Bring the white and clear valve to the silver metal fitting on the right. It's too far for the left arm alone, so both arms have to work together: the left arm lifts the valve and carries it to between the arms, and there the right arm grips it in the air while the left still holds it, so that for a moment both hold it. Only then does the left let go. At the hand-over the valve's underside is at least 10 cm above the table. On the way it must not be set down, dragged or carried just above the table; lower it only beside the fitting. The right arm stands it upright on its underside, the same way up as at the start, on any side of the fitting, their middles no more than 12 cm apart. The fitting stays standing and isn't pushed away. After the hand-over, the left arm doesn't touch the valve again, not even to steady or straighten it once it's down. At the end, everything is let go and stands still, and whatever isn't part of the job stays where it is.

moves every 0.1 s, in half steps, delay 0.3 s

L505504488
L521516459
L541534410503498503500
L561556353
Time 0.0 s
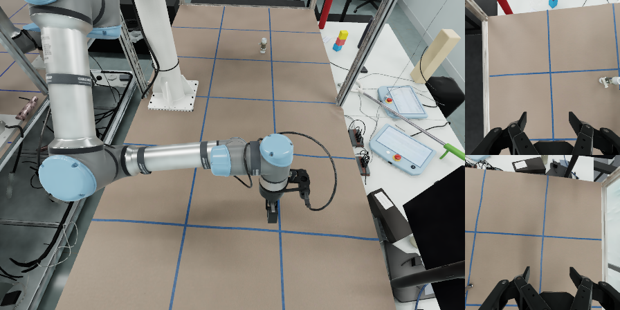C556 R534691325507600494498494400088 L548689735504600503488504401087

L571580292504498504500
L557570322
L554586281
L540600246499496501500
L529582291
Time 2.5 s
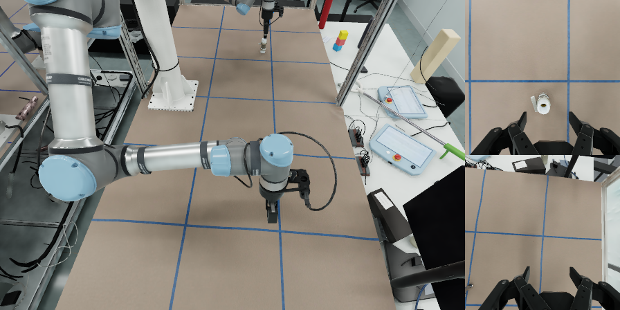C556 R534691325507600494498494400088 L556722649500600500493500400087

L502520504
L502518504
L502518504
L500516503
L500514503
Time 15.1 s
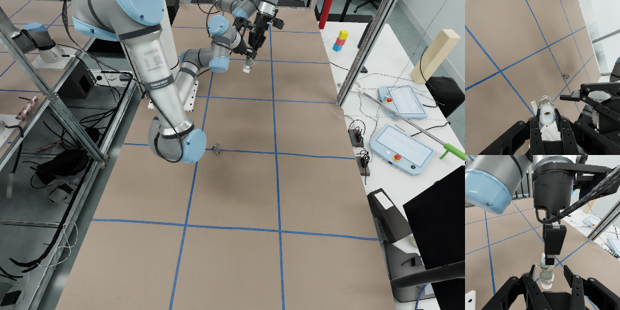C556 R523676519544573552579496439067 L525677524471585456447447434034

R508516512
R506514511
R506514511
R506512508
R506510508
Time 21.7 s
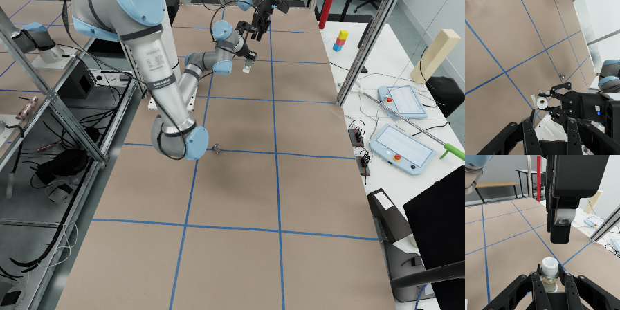C556 R526682524544573552579497438042 L529662529470585456447447434055

R434560426496550534490
R424564414495560536490
R415566400493566537490
R410566388492572536490
R404562377492576533490
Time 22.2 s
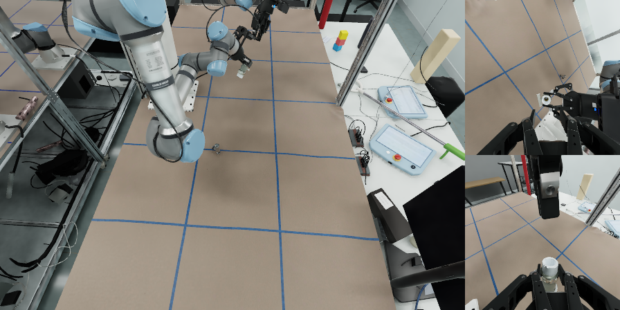C556 R519689516543579543565506424042 L529662529470585456447447434055

R401556366490580532490
R397548357488582527490
R399540350488584522490
R401530347487584518490
R405520346486582512490
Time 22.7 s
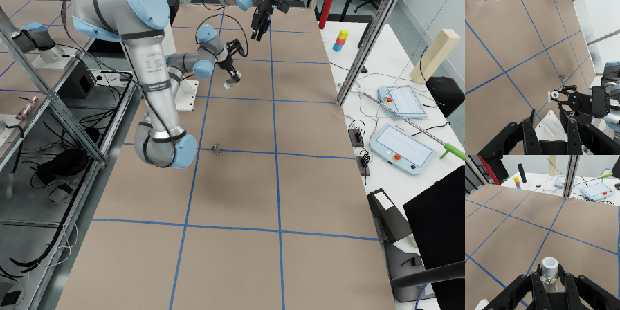C556 R507697500541588525533511406042 L529662529470585456447447434055

R413510347486578506490
R420502351486574503490
R427494357486568498490
R436488366486562495490
R445484379487554494490
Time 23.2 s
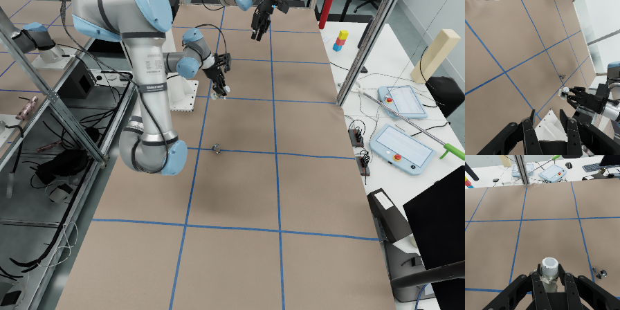C556 R491701476539592500486506401042 L529662529470585456447447434055

R454480393488546492490
R462480408491538492490
R471482425491530492490
R479486446494522495490
R487492464496514496490
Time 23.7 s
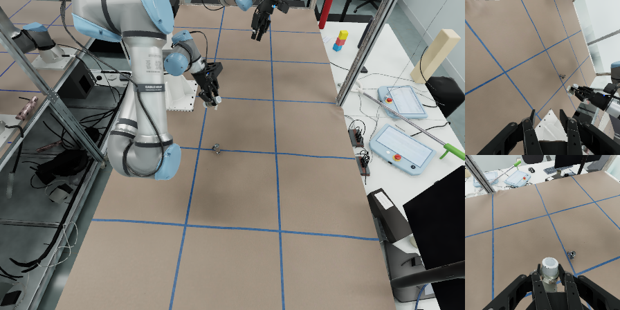C556 R483699459539591484460501408042 L529662529470585456447447434055

R492496479497508497490
R495500487
R497500492
R497502494
R498502496
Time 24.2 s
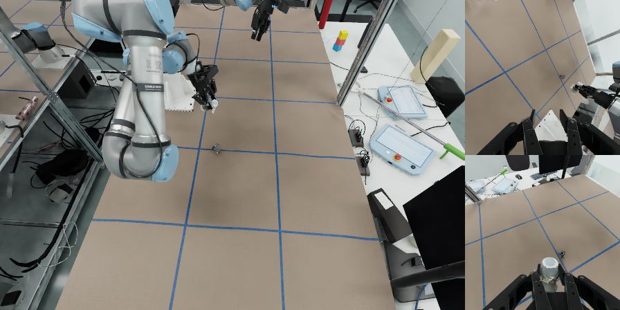C556 R480697452539589477450500414042 L529662529470585456447447434055

hold
hold
hold
hold
hold
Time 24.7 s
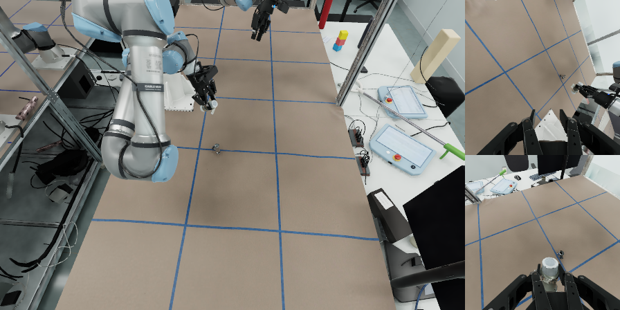C556 R480697451539589477449500414042 L529662529470585456447447434055

R501510499499502499490
R509536490491510495490
R517572478478522488490
R527608465466534477490
R535634453453544468490
R540646447446548456490
R544644448440548447490
R546630455438542438490
R544608470439534433490
